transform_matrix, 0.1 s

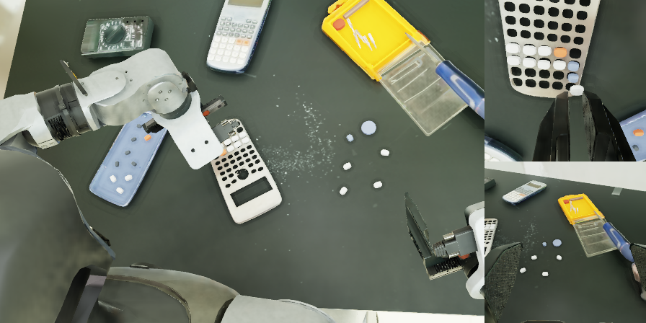R 171 -278 162, 89 36 -27, 37 -93 -2, 82. L 279 49 36, -2 -1 -100, -58 82 0, 9. Camera 10 -214 702, 32 27 -91, 9 -96 -25
right matrix: 0.258 0.372 0.891 0.171 0.084 -0.928 0.363 -0.278 0.962 -0.019 -0.271 0.162; gripper: 0.082
left matrix: -0.818 -0.575 -0.017 0.279 -0.575 0.818 -0.007 0.049 0.018 0.004 -1.000 0.036; gripper: 0.009

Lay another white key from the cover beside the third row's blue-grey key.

right matrix: 0.258 0.373 0.891 0.171 0.085 -0.928 0.363 -0.278 0.962 -0.018 -0.271 0.163
left matrix: -0.874 -0.486 -0.010 0.285 -0.486 0.874 0.003 0.030 0.007 0.007 -1.000 0.025; gripper: 0.003
